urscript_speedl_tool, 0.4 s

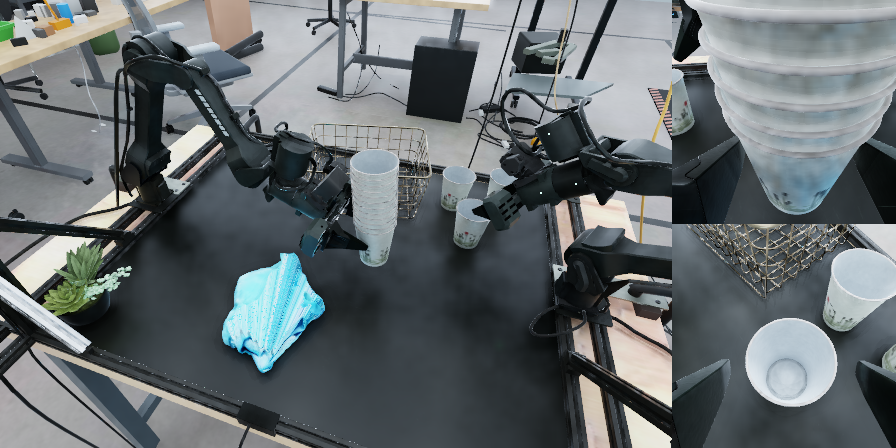R 301 470 587, -47 70 54, 75 0 66, 79. L 58 471 500, 86 30 -41, -43 0 -90, 65. Camera 593, 0 67 74, 100 0 0

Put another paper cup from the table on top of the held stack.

speedl(in_tool([-0.018, 0.003, 0.062, 0.00, 0.00, 0.00]), a=5) # right
rq_move(0) # right
speedl(in_tool([0.000, 0.000, 0.000, 0.00, 0.00, 0.00]), a=5) # left
rq_move(60) # left
